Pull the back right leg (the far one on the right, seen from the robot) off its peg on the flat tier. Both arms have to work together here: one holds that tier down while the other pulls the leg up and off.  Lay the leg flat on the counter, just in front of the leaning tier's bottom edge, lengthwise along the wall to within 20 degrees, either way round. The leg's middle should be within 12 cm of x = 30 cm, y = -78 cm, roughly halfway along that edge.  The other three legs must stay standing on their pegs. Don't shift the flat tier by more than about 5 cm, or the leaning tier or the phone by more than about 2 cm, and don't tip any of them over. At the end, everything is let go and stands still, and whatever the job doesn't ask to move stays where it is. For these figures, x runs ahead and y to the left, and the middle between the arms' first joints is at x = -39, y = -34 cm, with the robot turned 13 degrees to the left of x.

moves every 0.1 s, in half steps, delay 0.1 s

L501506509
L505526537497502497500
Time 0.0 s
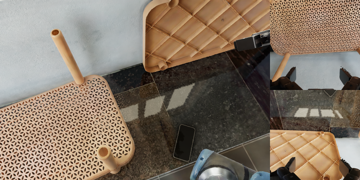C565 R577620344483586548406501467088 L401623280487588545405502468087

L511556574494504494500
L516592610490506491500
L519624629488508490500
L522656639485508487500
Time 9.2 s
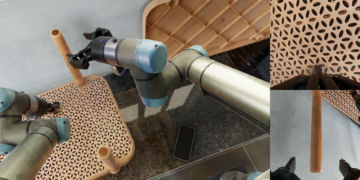C565 R450643356423546544451500413088 L413722328517596522404521480000

hold
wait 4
R479510514
R432536544
R391566569
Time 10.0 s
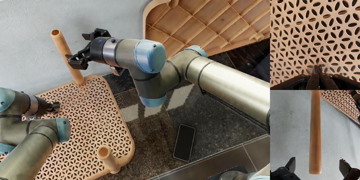C565 R447645358423547543451500413088 L413722328517596522404521480000

R395568562
R444540531
R483512507
hold
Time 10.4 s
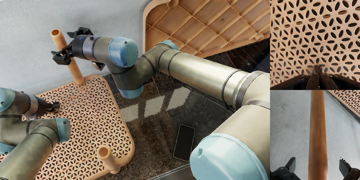C565 R432654367423547543451500413088 L413722328517596522404521480000

hold
hold
R500498500500500500460
R500498500500500500460
R501500498500500500460
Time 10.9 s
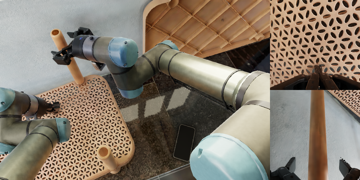C565 R432654367423547543451500413079 L413722328517596522404521480000

R501500498500500500460
R501500498500500500460
R500498500500500500460
R500498500500500500462
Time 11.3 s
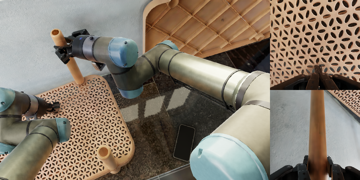C565 R432654367423547543451500413039 L413722328517596522404521480000

R500500500500500500462
R500500500500500500462
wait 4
R500492500
R500484500
R500468500
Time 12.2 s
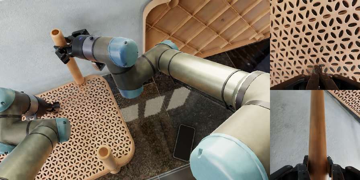C565 R432654367423547543451500413039 L413722328517596522404521480000

R501450498
R501428498
R501422498
R519424487
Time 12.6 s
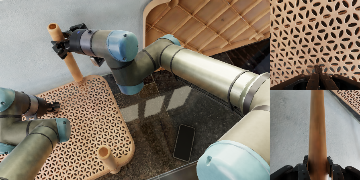C565 R432646367423547543451500413039 L413722328517596522404521480000

R537434476
R552448468
R551454470
R533474481
